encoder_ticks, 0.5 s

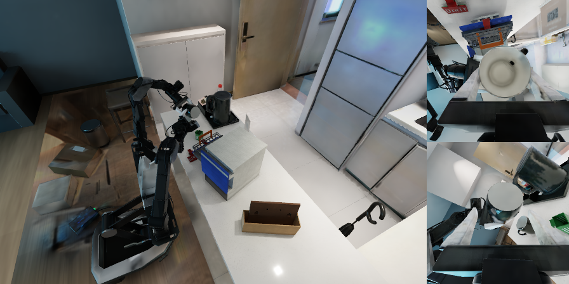R joints 61 133 -79 -66 -9 60, 332 185 271, 62 77 15, 42 -17 -89, 101. L joints 12 97 -75 35 -59 -109, 348 276 261, 45 -76 -46, 89 39 23, 91. Camera 87 -825 1055, 27 66 -70, 93 -38 0
2738,3566,1154,1299,1945,2726,101,2190,3150,1199,2445,1378,808,91

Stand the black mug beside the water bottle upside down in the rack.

2741,3569,1149,1299,1944,2728,101,2191,3146,1189,2437,1366,805,50
